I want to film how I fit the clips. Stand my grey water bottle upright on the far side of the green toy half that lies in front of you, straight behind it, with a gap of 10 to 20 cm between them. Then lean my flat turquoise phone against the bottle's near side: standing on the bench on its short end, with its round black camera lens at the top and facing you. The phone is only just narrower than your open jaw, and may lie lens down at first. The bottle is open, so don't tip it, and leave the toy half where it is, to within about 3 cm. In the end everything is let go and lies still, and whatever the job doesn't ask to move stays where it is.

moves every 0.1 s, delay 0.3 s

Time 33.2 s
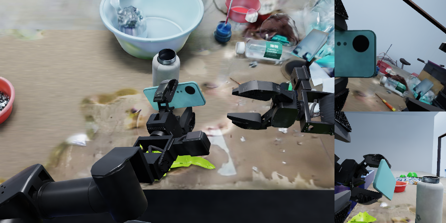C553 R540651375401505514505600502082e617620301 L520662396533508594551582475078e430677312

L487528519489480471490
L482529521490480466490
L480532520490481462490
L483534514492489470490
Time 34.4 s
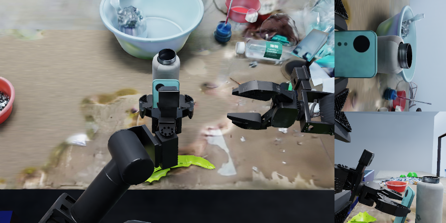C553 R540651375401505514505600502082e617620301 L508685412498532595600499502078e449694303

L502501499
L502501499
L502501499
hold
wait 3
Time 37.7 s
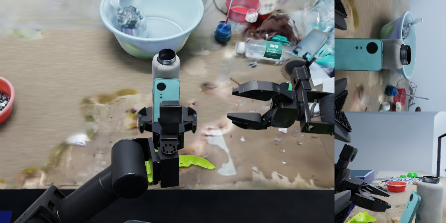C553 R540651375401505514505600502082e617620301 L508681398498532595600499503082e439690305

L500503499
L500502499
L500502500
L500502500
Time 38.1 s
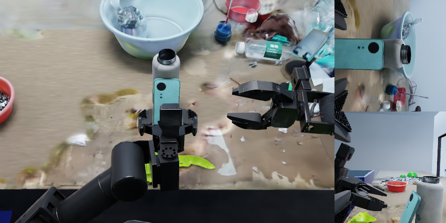C553 R540651375401505514505600502082e617620301 L508681396498532595600499502082e439691304

L500502500
hold
hold
hold
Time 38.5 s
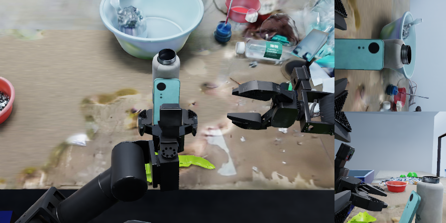C553 R540651375401505514505600502082e617620301 L508681396498532595600499502082e439691304

hold
hold
hold
hold
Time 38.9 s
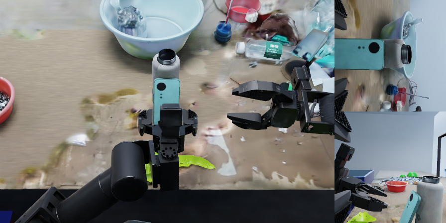C553 R540651375401505514505600502082e617620301 L508681396498532595600499502082e439691304

hold
hold
hold
hold
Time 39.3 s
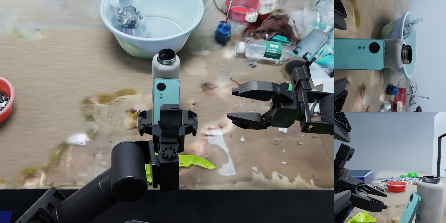C553 R540651375401505514505600502082e617620301 L508681396498532595600499502082e438691304

done
